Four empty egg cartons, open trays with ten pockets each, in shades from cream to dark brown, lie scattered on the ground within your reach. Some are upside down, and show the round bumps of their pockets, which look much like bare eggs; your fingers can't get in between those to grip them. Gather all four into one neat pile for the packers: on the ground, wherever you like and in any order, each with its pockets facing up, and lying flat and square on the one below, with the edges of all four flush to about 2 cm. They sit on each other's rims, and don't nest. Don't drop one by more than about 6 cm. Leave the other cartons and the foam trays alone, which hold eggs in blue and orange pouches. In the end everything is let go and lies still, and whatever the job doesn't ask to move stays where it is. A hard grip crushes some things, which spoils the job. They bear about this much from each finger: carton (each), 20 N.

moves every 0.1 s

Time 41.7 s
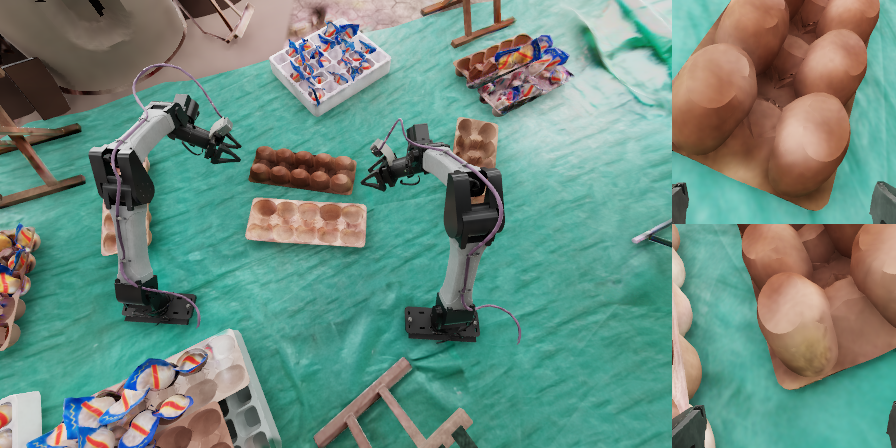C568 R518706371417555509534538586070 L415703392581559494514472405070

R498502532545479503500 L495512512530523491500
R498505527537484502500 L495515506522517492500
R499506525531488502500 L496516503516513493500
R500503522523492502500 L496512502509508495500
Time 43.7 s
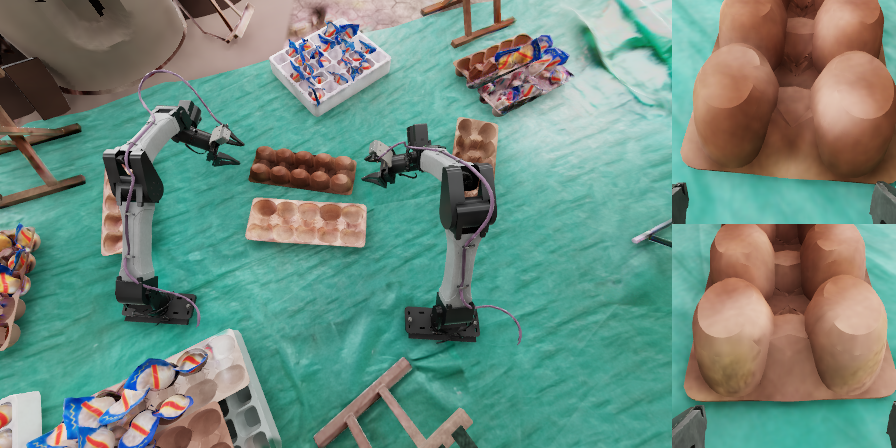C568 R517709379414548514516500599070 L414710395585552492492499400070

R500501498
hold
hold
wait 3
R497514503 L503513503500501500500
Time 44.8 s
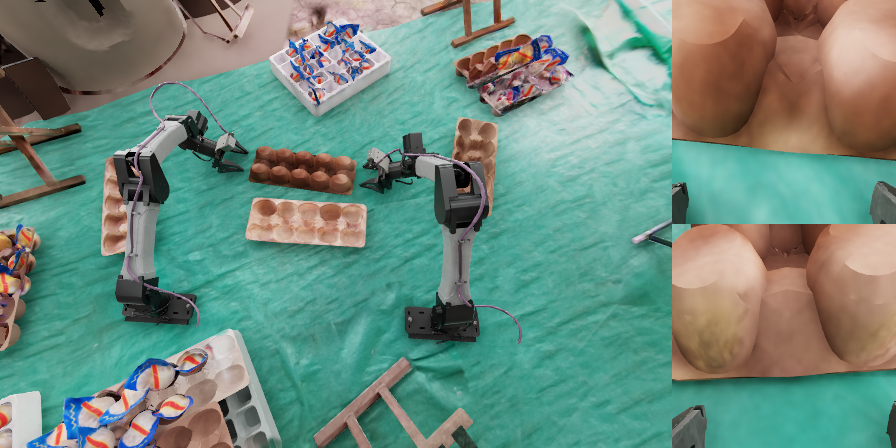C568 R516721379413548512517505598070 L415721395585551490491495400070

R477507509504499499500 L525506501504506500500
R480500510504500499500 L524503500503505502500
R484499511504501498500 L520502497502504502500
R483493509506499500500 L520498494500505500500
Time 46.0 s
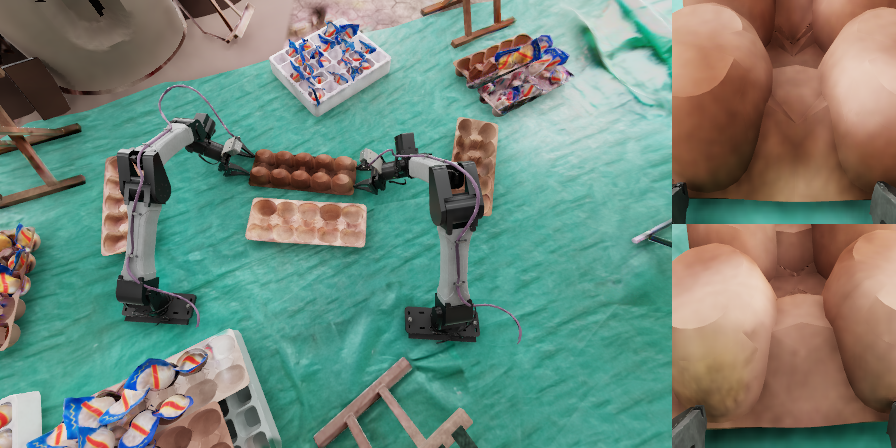C568 R511718377413548509514506599070 L420719390586550487487495401070

R473436477511486512500 L552434468504506485500
R476441476510486512500 L552435467505506484500
R478447474509486512500 L552438465504506483500
R480452472508486512500 L552441464504507482500
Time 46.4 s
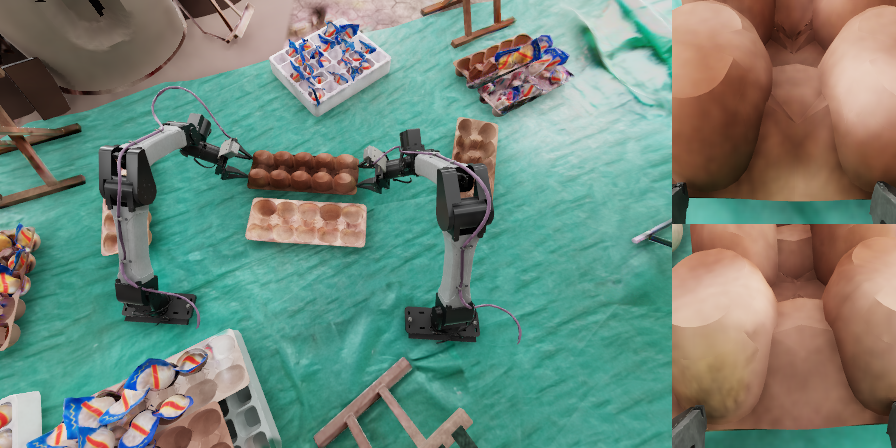C568 R512710373411545508511505599070 L421713384586550490490496401070

R481454472507487512500 L551442464504507482500
R481456472507487512500 L549443464504508481500
R481458473507487511500 L548444464505508481500
R481461475508488511500 L546446466505508481500
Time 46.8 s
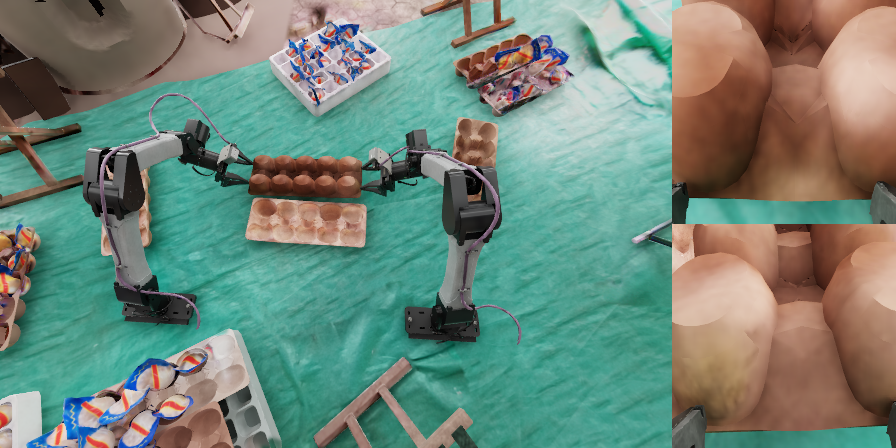C568 R515705368410543505508506600070 L424709376587548491493495400070

R481463476508488511500 L544448466506508482500
R481467478507489510500 L543451468505509482500
R480469481507490509500 L541453470505510483500
R479471485507491509500 L539455476505511484500
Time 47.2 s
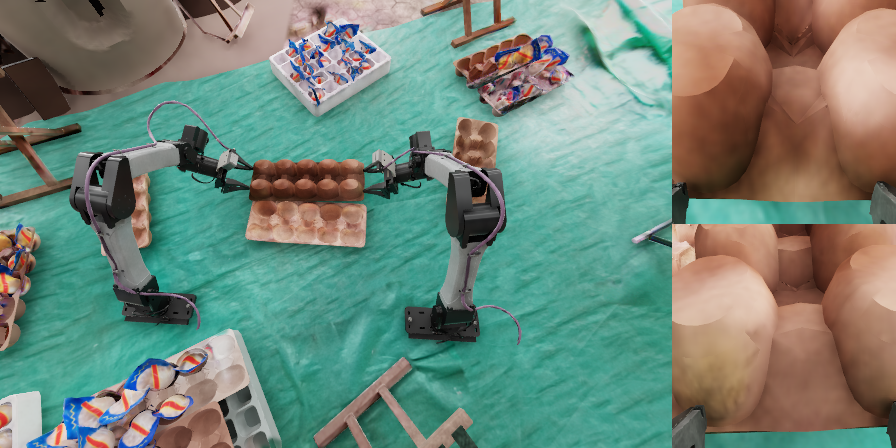C568 R517703364409541502505505600070 L426707370588546494496495400070

R477472487507492508500 L538457480505511484500
R476473490507492508500 L537457483505511484500
R476473490507492508500 L537458483505511485500
R475473491507491508500 L536457484506511485500
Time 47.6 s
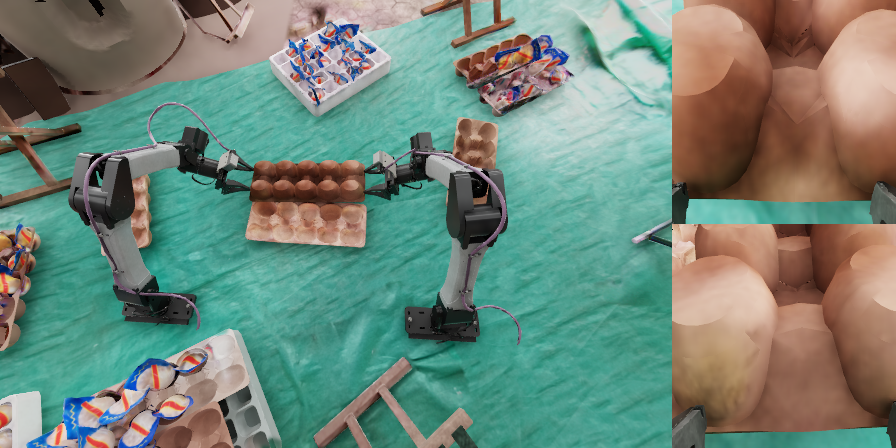C568 R517703364409541502505506600070 L426707369589545494496494400070

R475473491507491508500 L536457484506511485500
R475473491507491508500 L536457484505511485500
R475472492508492508500 L536457484505511485500
R476466487508492513500 L535450479505512481500
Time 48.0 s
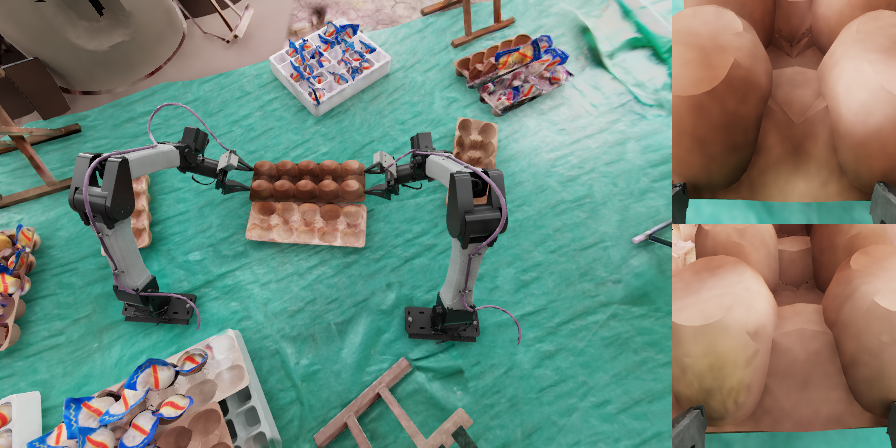C568 R517703363409540502505505600070 L426707369589545494496495400070

R477459482508492517500 L533443473505512476500
R478455477506492519500 L531440468503511475500
R478452476505492520500 L528440468502510475500
R479453478500493520500 L526441470498509475500
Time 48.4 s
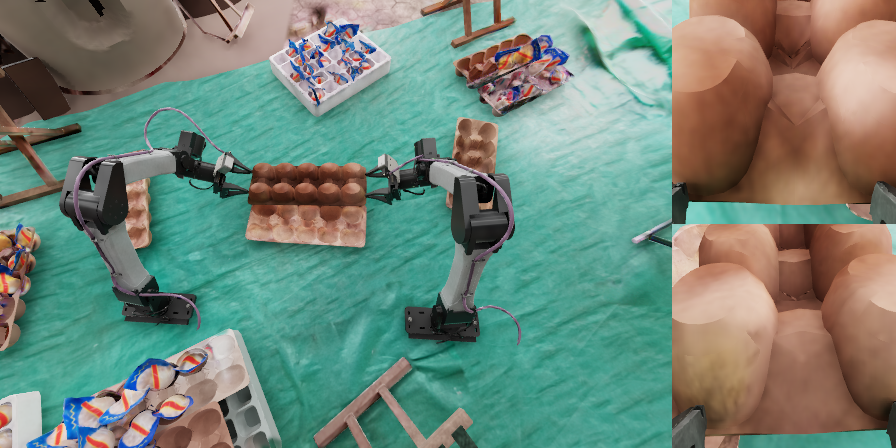C568 R517698358405531503505508600070 L427702364593536493496492400070

R480456478495494519500 L524443471493509476500
R480459478489494517500 L522446472487508478500
R480460477485495516500 L521449473484507481500
R481458478480495515500 L520452473478506485500
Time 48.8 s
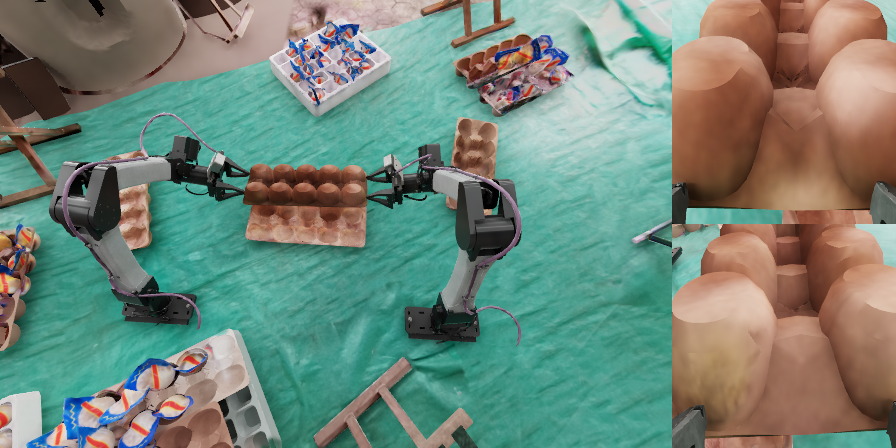C568 R518694353402519502507525597070 L427695358598520491497474403070

R481458479475496513500 L519454475474505488500
R481460482473496511500 L519455478472504490500
R481465482471497508500 L518457478472504492500
R482472488470498506500 L518463484471503494500
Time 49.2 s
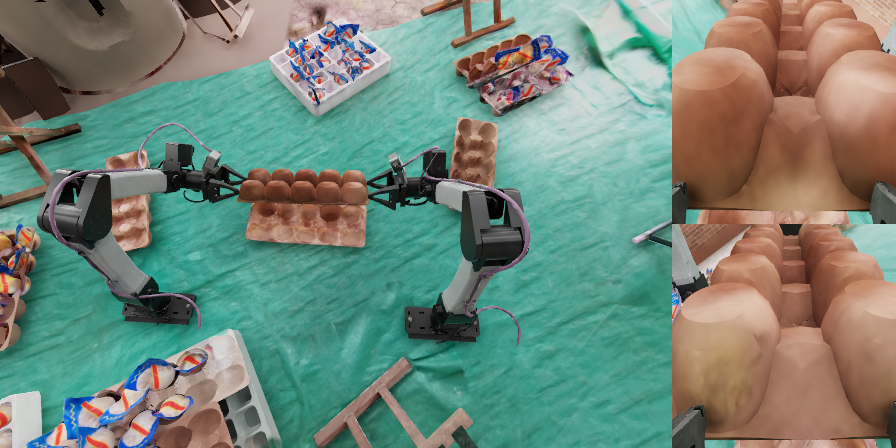C568 R517687348400507500504557582070 L426689353599508490496442419070

R483476493470499505500 L518468490471502496500
R483480496469500504500 L518474493471501497500
R483482497469500504500 L518476493470501498500
R483486497467501503500 L518481494468501499500
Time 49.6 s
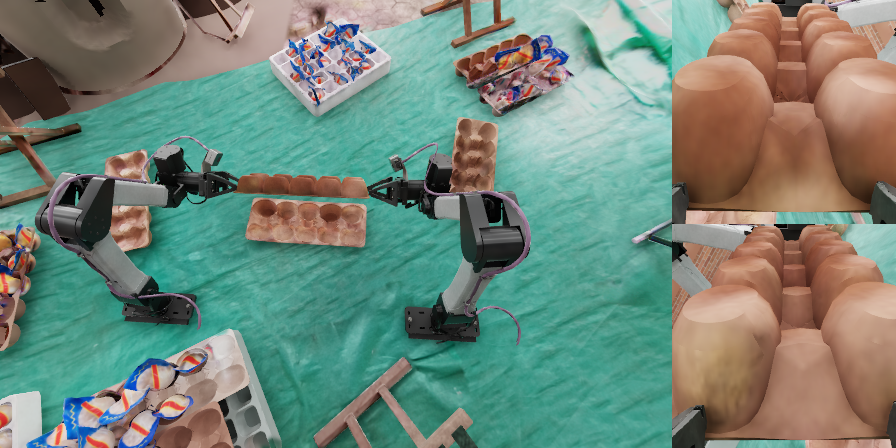C568 R517685346400502501502583555070 L426686351600503491497416447070

R483492497464501503500 L518487494466501499500
R483492498464501502500 L518489494466501500500
R483493499465502502500 L518489494467500500500
R484493500465504502500 L518489495467499501500
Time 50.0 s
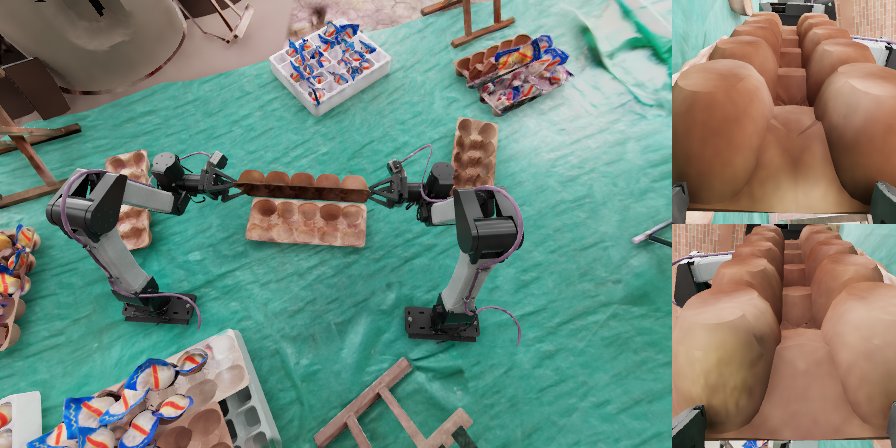C568 R517686345400501501501599517070 L426687351600500492499401486070

R484497500464505501500 L518491496467497501500
R484500501461508500500 L518495497464494503500
R484503503459511498500 L517497498463491505500
R484501501458513496500 L517495496461489507500
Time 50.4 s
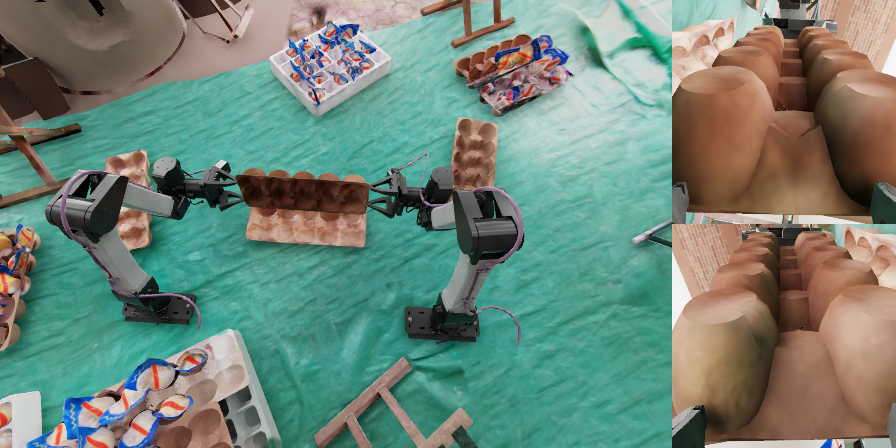C568 R517688344400502506500597474070 L426690350600502498503404528070

R484497498458513495500 L517492494462488508500
R484496493459512493500 L517490488462490510500
R484499488458510492500 L516493483461491511500
R484501483457507491500 L515494479461493512500
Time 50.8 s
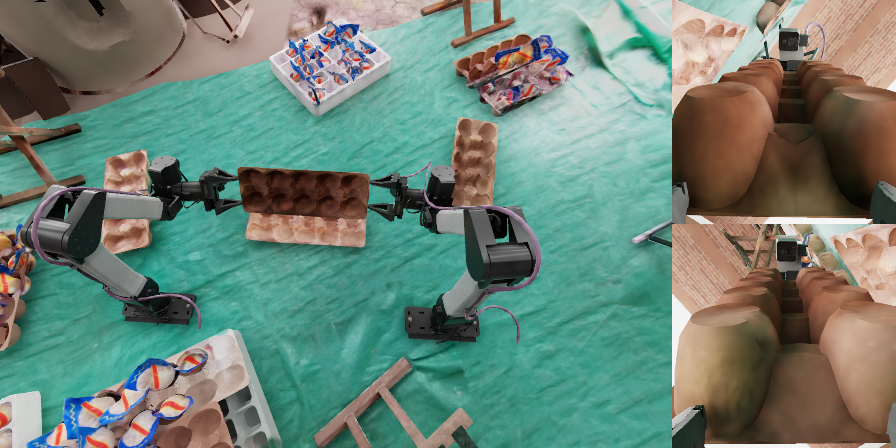C568 R518686344402510517498581442070 L426688349599511507504421561070

R484502479457505490500 L515495476461495512500
R484504477457502490500 L514496476462497513500
R483502477458501490500 L514495477463498513500
R484500479460499490500 L515491480465500512500
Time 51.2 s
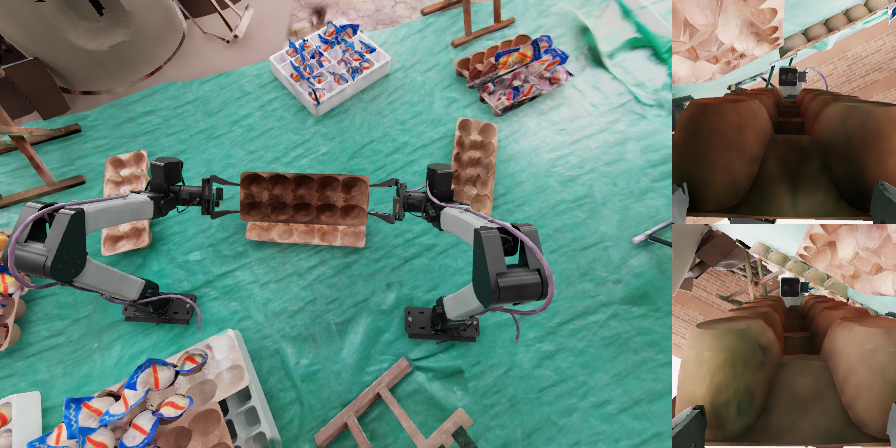C568 R518688341405525519496548413070 L426690344596527508505455589070

R483498478462498490500 L515489480467501511500
R483496480468496491500 L516488482473502511500
R482497481473495491500 L516487484478503510500
R481499482479495492500 L517488485484503509500
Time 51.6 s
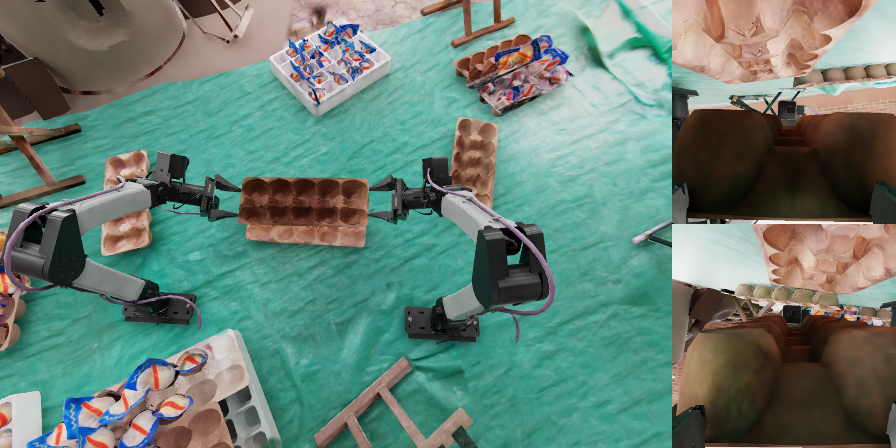C568 R518688339409539511495516401070 L425692341591541501505487599070

R480502483484494492500 L518489487489504508500
R480501484489494492500 L519491488493504507500
R479498487493493493500 L519491491497504506500
R478496492499493494500 L521490495502505505500
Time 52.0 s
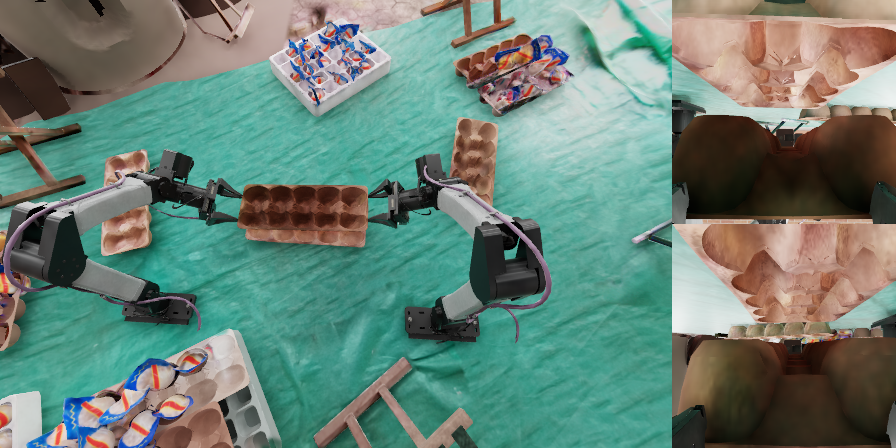C568 R518693336415552504495499400070 L425695337584554495505502600070

R477495495502493495500 L522489499505505504500
R476495498505493497500 L524487502507505501500
R475494500506493500500 L526486504508506497500
R475495500506493504500 L527487505508506494500
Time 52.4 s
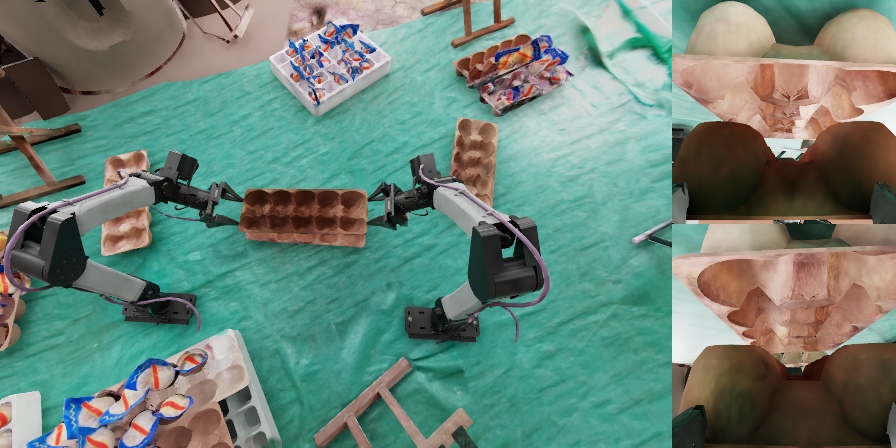C568 R518697335420560503495498400070 L424698336578562495505503600070

R474495501506493507500 L527488506508506491500
R475497500506493508500 L527490504507506490500
R475499497504492508500 L526492502506506490500
R475495496504492508500 L526488500506507489500
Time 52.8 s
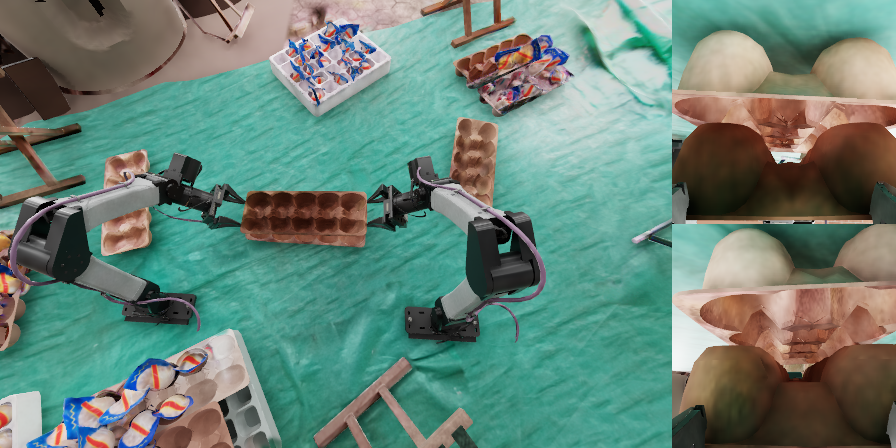C568 R518701335421561502495497400070 L424702336577563494505503600070

R475490497505492508500 L526483501506506489500
R475486497506493509500 L527479502507506489500
R475484497506493509500 L526478502507506489500
R475484497506493509500 L526477502507506489500
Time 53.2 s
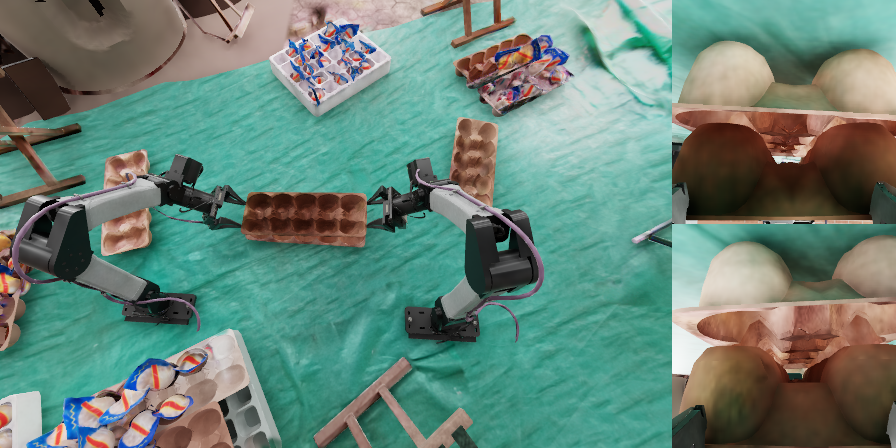C568 R518702335421561502495497400070 L424703336577564494504504600070

R475483497505493508500 L526477502507506489500
R475482497505493508500 L526477502507506489500
R475482497505493508500 L526477502507507489500
R476483495506494508500 L526478504507507489500
R477484493507496508500 L526480505507508489500
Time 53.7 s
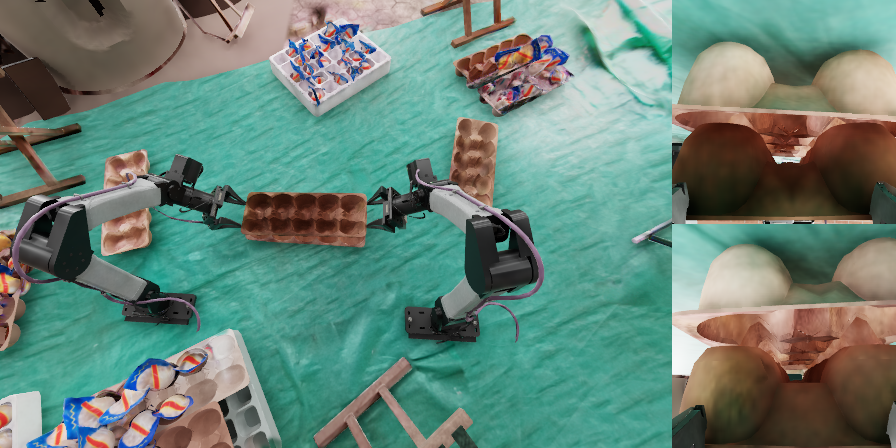C568 R518703335421562502495497400070 L424704336577564494505504600070

R477487492507495508500 L526483506507508489500
R477486494508495508500 L526485507508507489500
R479487499508495507500 L525486507508507490500
R480490500507495507500 L523488507508506490500
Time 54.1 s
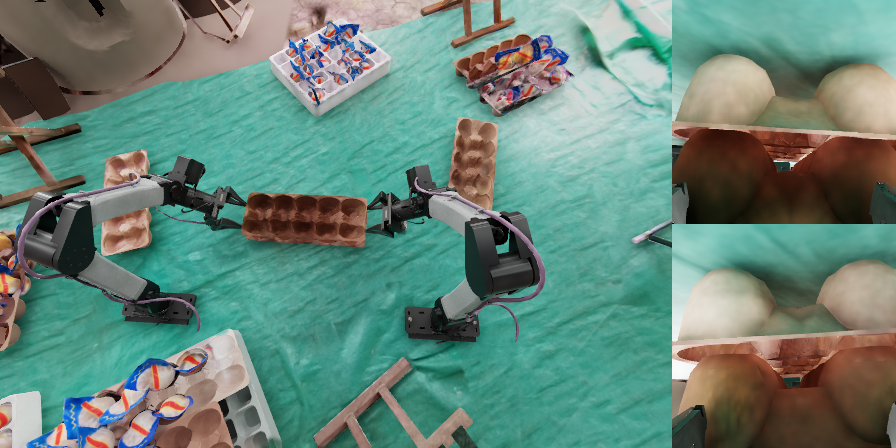C568 R518706332422562503493497400070 L425706336577564493505505600070

R481490500507495506500 L521491506507505492500
R483492500506495505500 L518493505506505493500
R490494500504496502500 L511495504505503496500
R498497499503497499500 L503497504504502499500
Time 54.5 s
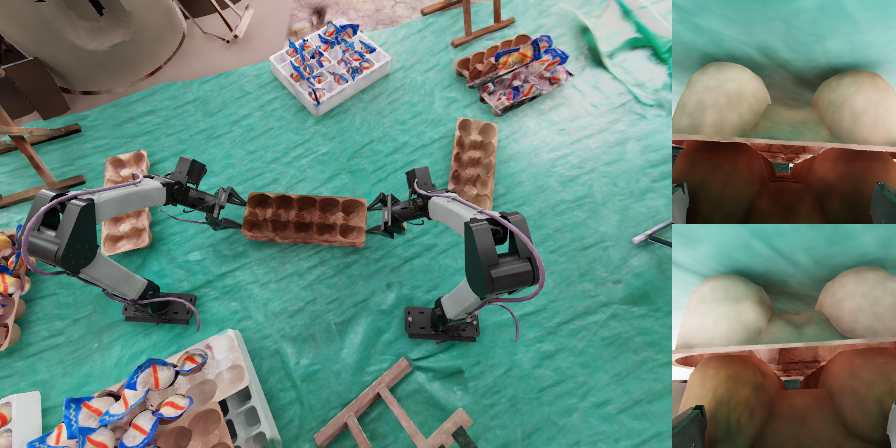C568 R518706332422562503493497400070 L425707337577563493506505600070

R503497500503498499500 L498495505505501500500
R508496502503499498500 L493495507505500501500
R513486502503499498500 L489485506504500501500
R516476501503499498500 L484476506504500501500
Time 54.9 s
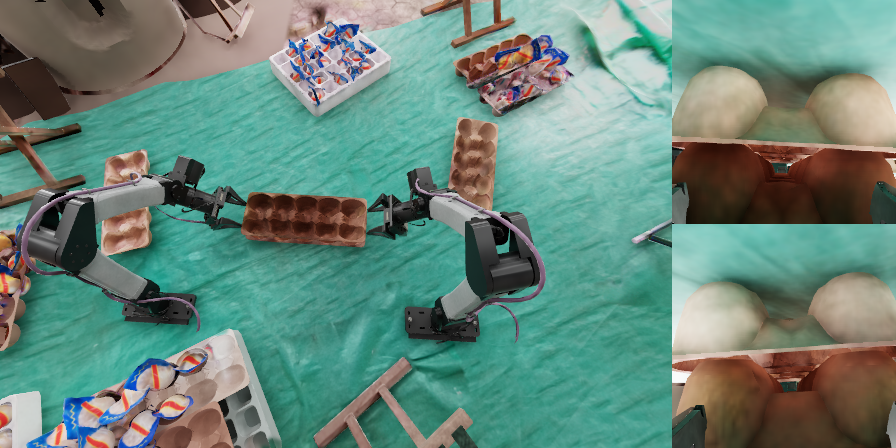C568 R519706331422563502493495400070 L423707337577564493505505600070

R521464508508497496500 L479464507508502502500
R525455513513495494500 L475455507513504504500
R533457520519491490490 L465455508519508508490
R542464522522488485490 L456461506523510512490
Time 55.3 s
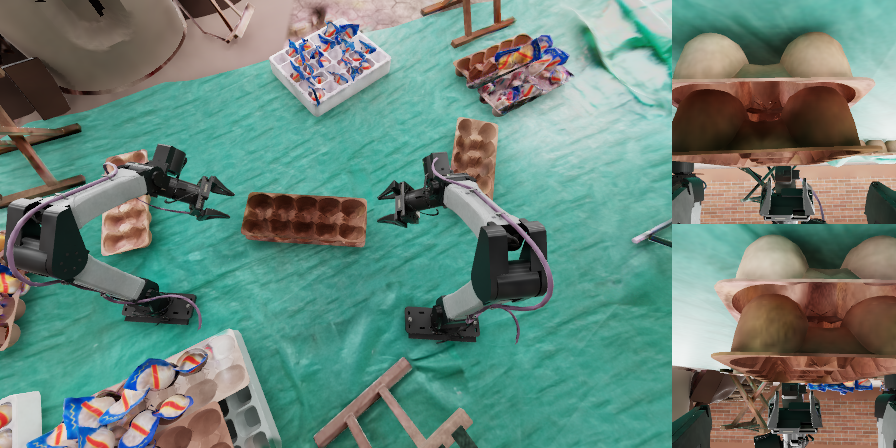C568 R525696336423563507494504400066 L417697341577564498506496600066

R554477527525484478490 L440474506527513519490
R563487532528481473500 L429483506530516525495
R571498535528477468500 L421490507532521530500
R575505536528474465500 L417493508533525533500
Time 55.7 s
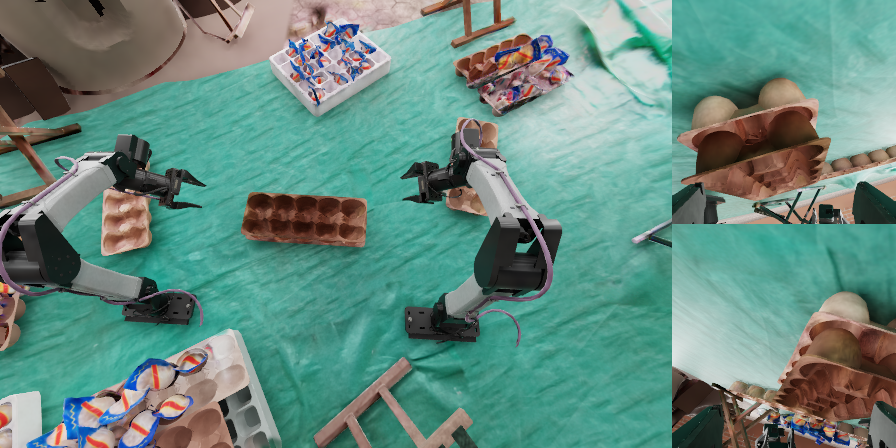C568 R542688349434573517508530405056 L398690345567574510516473595057

R576506537526470463500 L415496508531529536500
R577505539524468462500 L414497509529531538500
R577505540521467461500 L414498510524533539500
R578506540518466460500 L413500511519534540500
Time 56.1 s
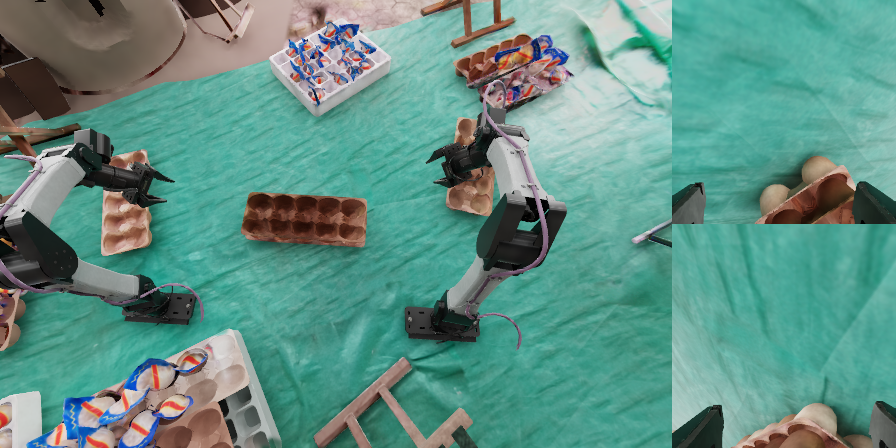C568 R567689365456586524545545423056 L370689350545587521548457576057

R579507539513465459500 L411504511513536540500
R580507540510464459500 L410507510508537540500
R578509538505464460500 L413508510504537538500
R576511534502465462500 L416509509501536537500
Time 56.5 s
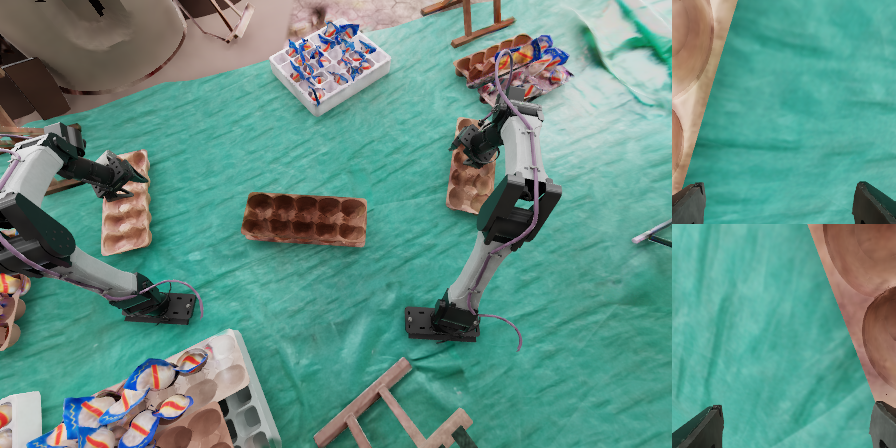C568 R589692381479594526578532447056 L345693355523595520579470553057

R567515526498469466500 L426511508499532533500
R558517519496473469500 L434512507498529530500
R545518510494478475500 L448512507498523524500
R535517505494483480500 L457511508499518521500
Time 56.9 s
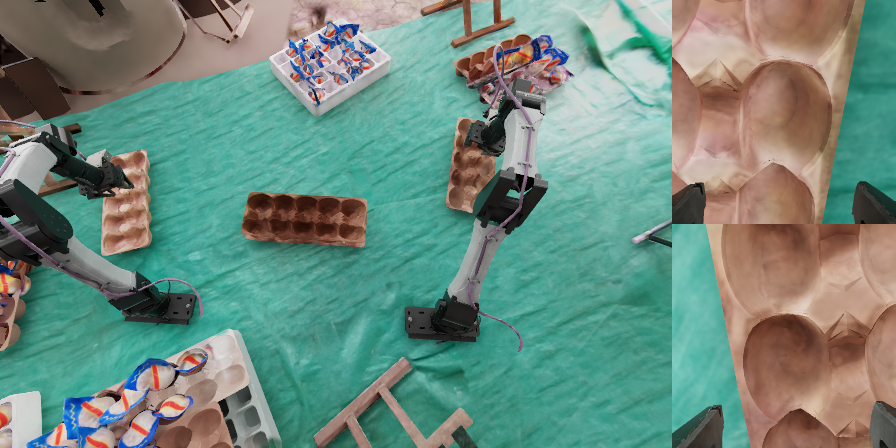C568 R604699390496597524594512467056 L330700356509599514594487533057

R524512500495488485500 L469505507500512516500
R517507497497493489500 L477501507501508513500
R513500497498496491500 L483497505501505510500
R512498498499497493500 L485496503501503509500
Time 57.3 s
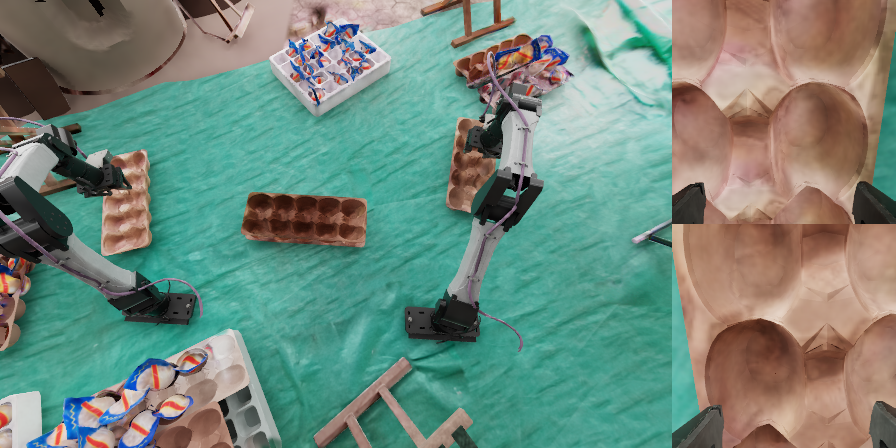C568 R606703389499598519596506473056 L327702357504599514596492526057

R512493501501498493500 L487497502500502508500
R512492501502498493500 L487497501500502507500
R511492501502499493500 L488497501499501507500
R511492501501499493500 L490497501500501506500
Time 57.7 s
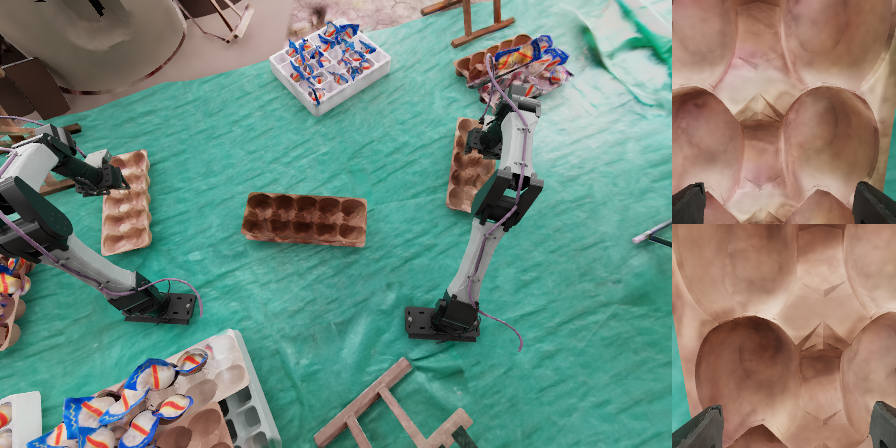C568 R607705388500599517597505474056 L325702357501599514597496525057

R510488502502499494500 L493497501500501505500
R508487503503499495500 L495497502501501503500
R505492502502500497500 L498497502
R502495501 L499497502
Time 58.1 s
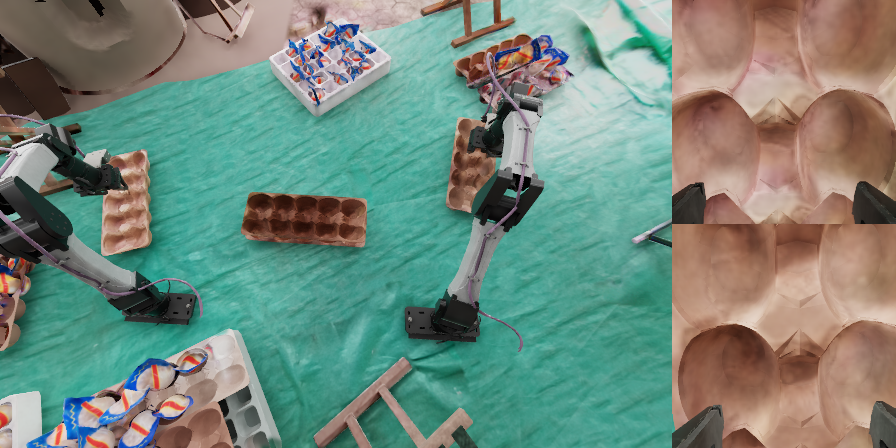C568 R609703389504598518597500475056 L324702357498599514597499524057

R500495500 L500497502
R499495501 L500497501
R498495501 L500497501
R498495501 L501498501
R499495501 L500498501
R499495501
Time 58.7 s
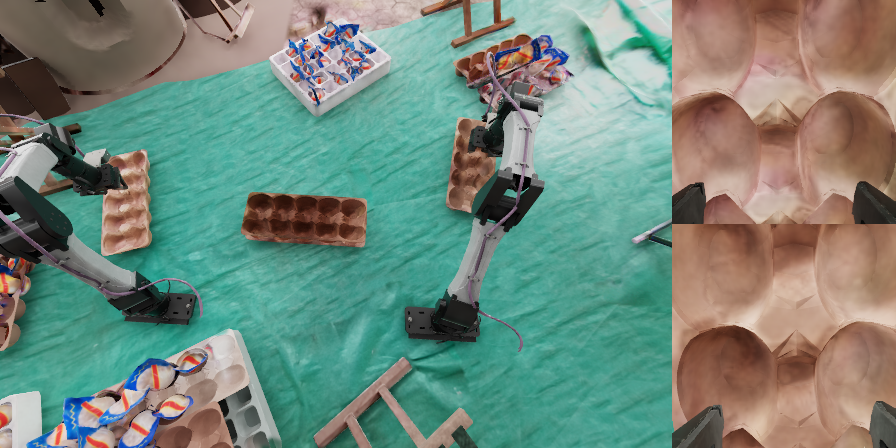C568 R610702389505598519597500475056 L323701357498599514597499523057

R499497501
R498499501
hold
R498502500
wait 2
R499502499
R500502499
R500502499
R500510499 L501508499
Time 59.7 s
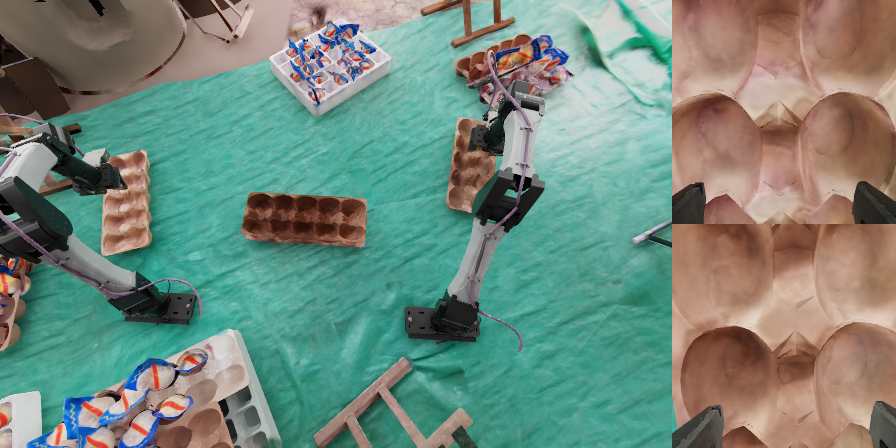C568 R610701389505598520597500475056 L323701358497599514597499524057

R500519499 L500517499
R500533499 L500532499
R501540503 L501545497
R503541507503499499500 L501549498
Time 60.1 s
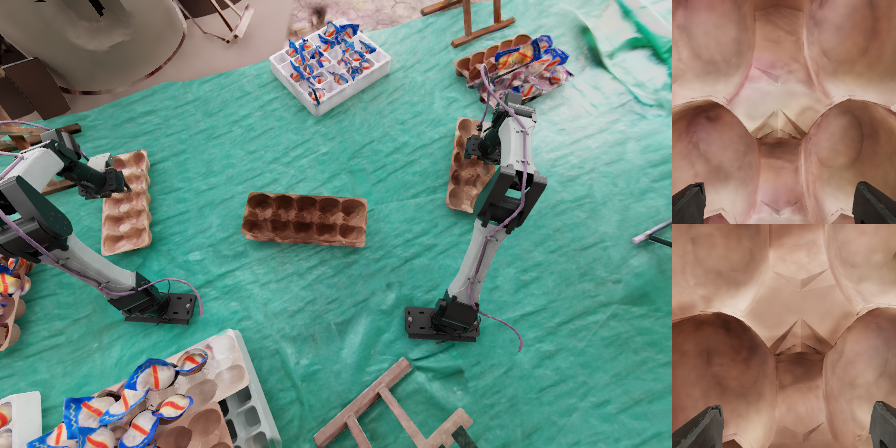C568 R608712386504599515597500475056 L323708357497599515597499524057

R504537509504499499500 L500550500
R504528510505499499495 L499542502499500500495
R503522510505499499495 L499535502500500500495
R502520508504499499494 L499528501500500500494
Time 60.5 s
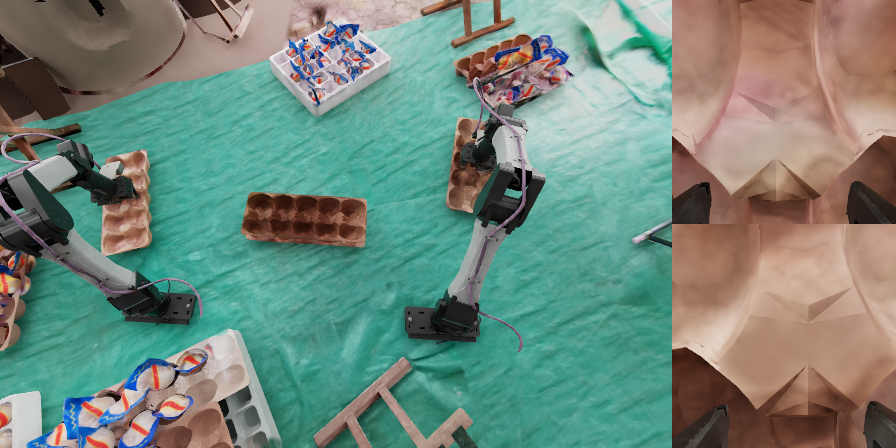C568 R609720387504598518597500475051 L323718358497599515597499524052

R502519506503499499494 L501526499499500500494
R501518504502500500494 L502526497498500499494
R501519503501500500494 L503527495498500499494
R501517502500499500494 L503524494497500499494
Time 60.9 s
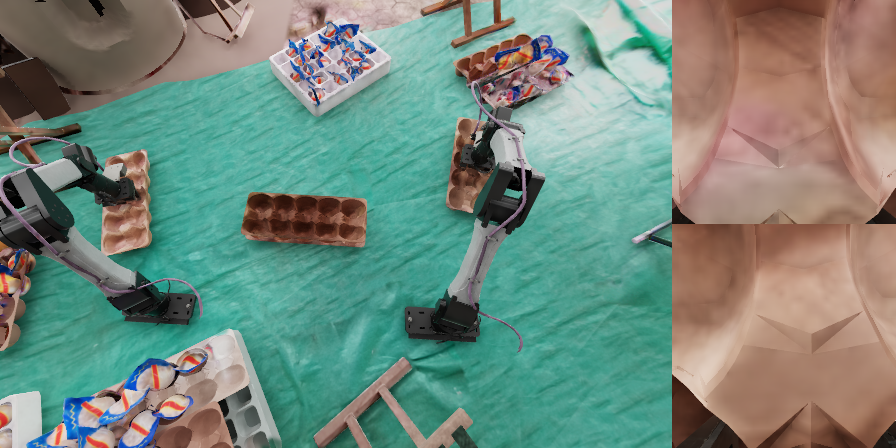C568 R609723388505598520597500475043 L322722358496599516597500524043

R500517501499499500494 L503520494497500499494
R500518499499499501494 L503516495497500499494
R499518497498499501494 L503516494497500499494
R499518496497499501494 L503516494497500498494
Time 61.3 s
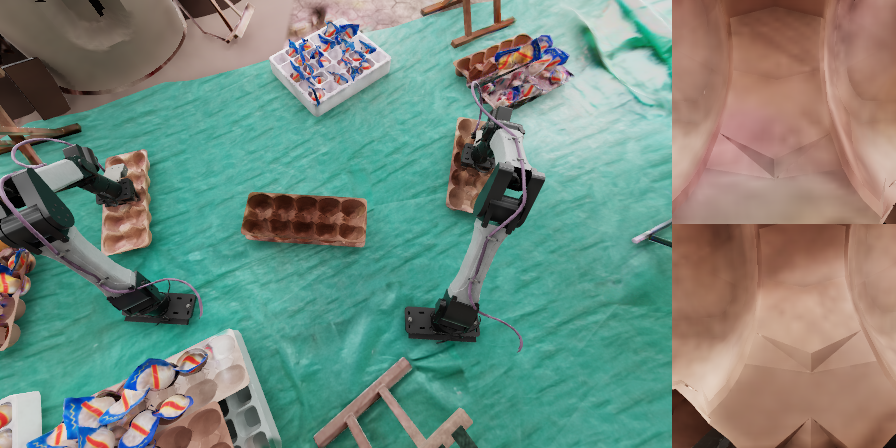C568 R609723389506597522597500475035 L323722359497599517597499524036

R499518496497500501494 L503516494497500498494
R499517495497500501494 L504516493497500498494
R498517495497499501494 L503516493497500499494
R498517495497499501500 L503516492496499499495
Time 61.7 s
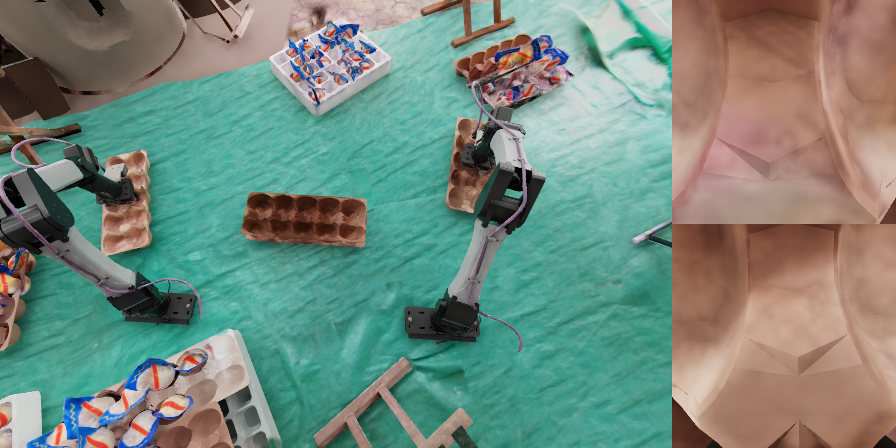C568 R610723389506597523597500475028 L323722359497598517597499523030

R498517495496499501500 L503516492496499499500
R498517495496499501500 L503516493496499498500
R498506495496499501500 L503503493497499498500
R498496495496499501500 L504490493497499498507
R497482495497499501500 L512473491497503499500
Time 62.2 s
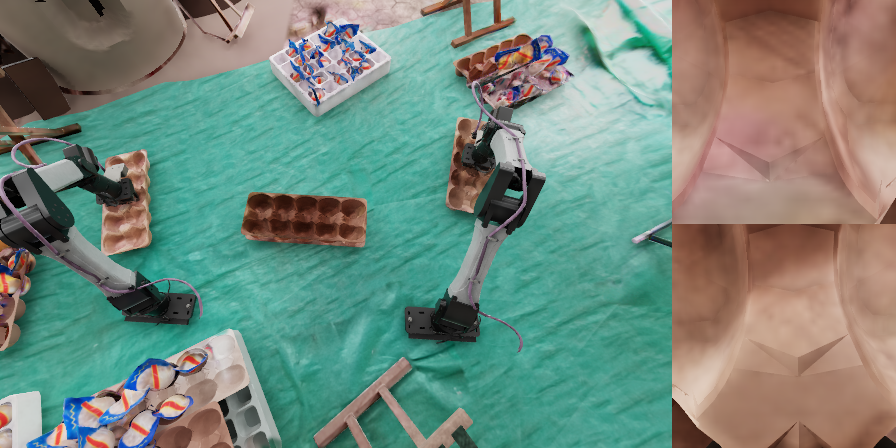C568 R610722389506597522597500475028 L323722359497598517597499523030

R496469495497498501500 L520456491497506499500
R493462496498497501500 L532439492498512500500
R489458495499495500500 L541427496501517501500
R484462492500493500500 L554429494502524501500
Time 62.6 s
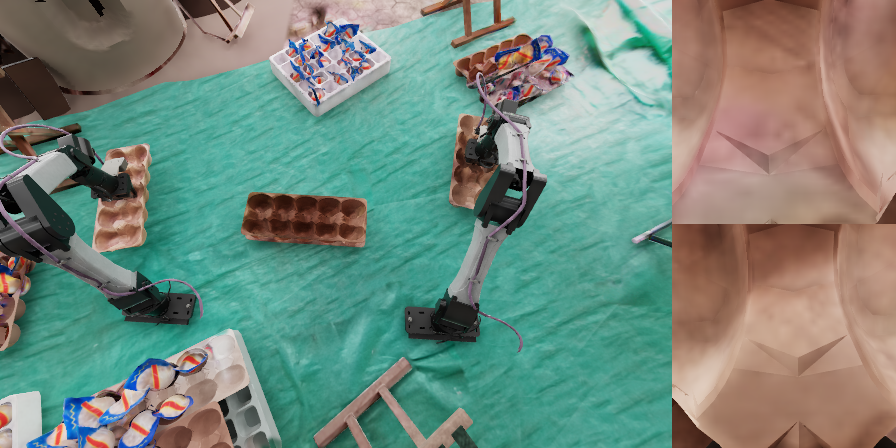C568 R610716388505598520597500475028 L329711357499599514599499516028

R478463490500491500500 L564436488501527500500
R474461491502489500500 L572449483499530499500
R472463491502488500500 L576456483498531498500
R471467491502487501500 L578464483499532498500
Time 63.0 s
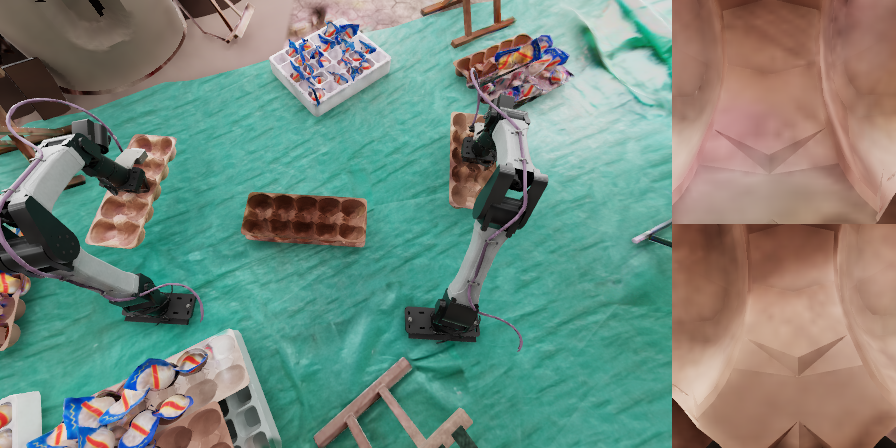C568 R603709385504598519599499484028 L352695354502599514598500482028

R472470490502487501500 L579469483500531498500
R472472490502487501500 L581476482501531497500
R472471490502488501500 L582482482501531497500
R472470492503488501500 L583487482501530497500
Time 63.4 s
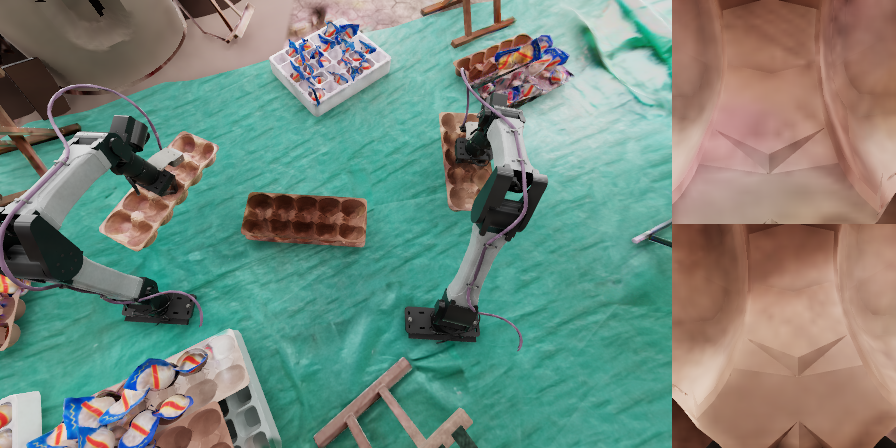C568 R596706383501598519600500494028 L375690351507599513589500454028

R472470491503488501500 L582490481500530497500
R472471490502487501500 L581490482501529497500
R472471489502487501500 L580490484501529497500
R471471489502487501500 L581490487501529497500
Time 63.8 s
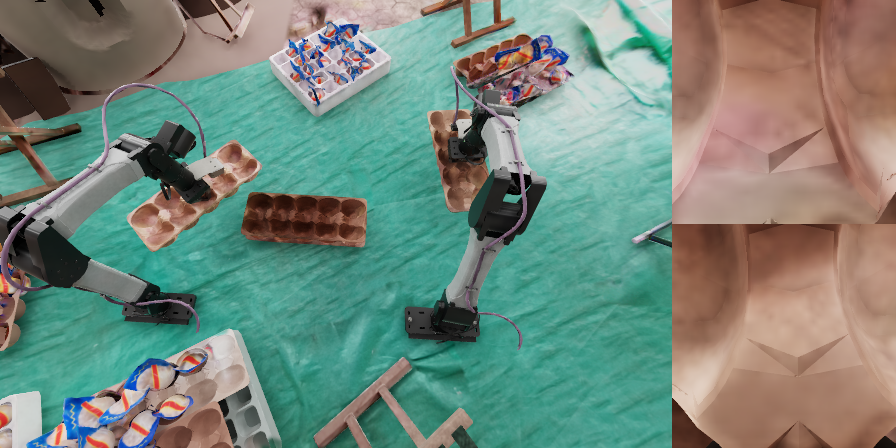C568 R588700381499598520600500506028 L404689345512599510565500424028

R471472488502488501500 L581493487500529498500
R471472488502488501500 L581493486499529498500
R472472488502488501500 L581493485499530498500
R472472487501487501500 L580492484499530498500
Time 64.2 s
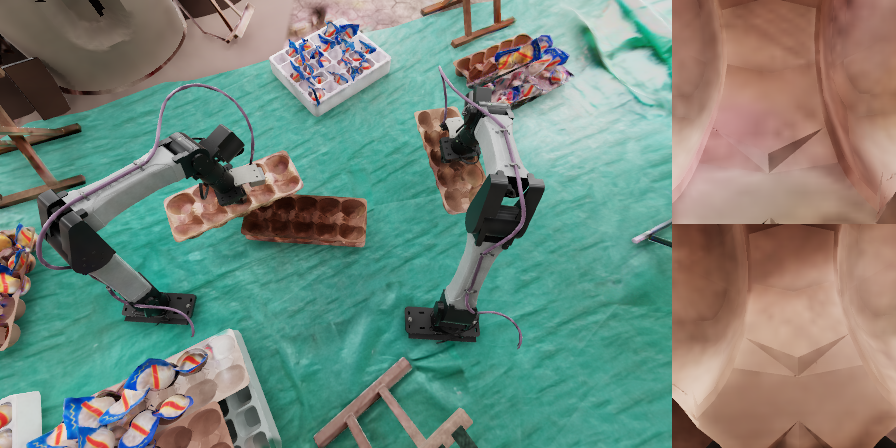C568 R580696378497598520599500517028 L431689343515599507538500408028

R472473487501487502500 L579493482499531498500
R472473486501488502500 L577494481498530499500
R472473486501488502500 L576496480498529499500
R472472485502488502500 L567500480497525500500
